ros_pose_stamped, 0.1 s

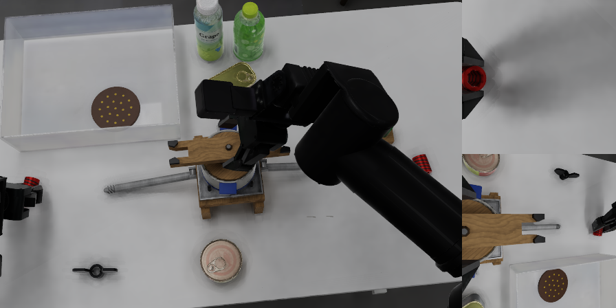R 530 8 196, -4 50 -87, 100 8 0, 65. L 508 392 29, 40 -6 -91, 16 99 1, 28. Camera 217 14 1034, 33 -1 -94, -3 -100 0
right_pose: {position: {x: 0.5295, y: 0.0079, z: 0.1959}, orientation: {x: -0.654, y: -0.711, z: -0.176, w: 0.191}}
right_gripper: {position: 0.0646}
left_pose: {position: {x: 0.5081, y: 0.3921, z: 0.0286}, orientation: {x: 0.081, y: 0.974, z: -0.014, w: 0.209}}
left_gripper: {position: 0.0277}

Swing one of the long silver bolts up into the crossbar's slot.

right_pose: {position: {x: 0.5306, y: 0.0018, z: 0.2162}, orientation: {x: -0.655, y: -0.710, z: -0.176, w: 0.191}}
right_gripper: {position: 0.0656}
left_pose: {position: {x: 0.5117, y: 0.3914, z: 0.0504}, orientation: {x: 0.080, y: 0.974, z: -0.017, w: 0.213}}
left_gripper: {position: 0.0130}
